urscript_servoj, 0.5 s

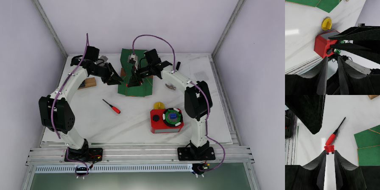R joints 30 115 97 -26 -57 -15, 346 60 198, -10 92 -38, 92 -6 -39, 17. L joints -12 97 87 -51 38 -45, 344 108 232, 26 -68 -69, 28 -63 73, 20. Camera -184 -6 960, 51 -1 -86, -1 -100 0
servoj([0.5303, 2.0150, 1.6901, -0.4531, -0.9974, -0.2644]) # right
rq_move(204) # right
servoj([-0.2097, 1.6861, 1.5252, -0.8881, 0.6596, -0.7848]) # left
rq_move(194) # left

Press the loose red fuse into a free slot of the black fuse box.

servoj([0.5308, 2.0205, 1.7047, -0.4207, -1.0149, -0.2551]) # right
rq_move(224) # right
rq_move(195) # left
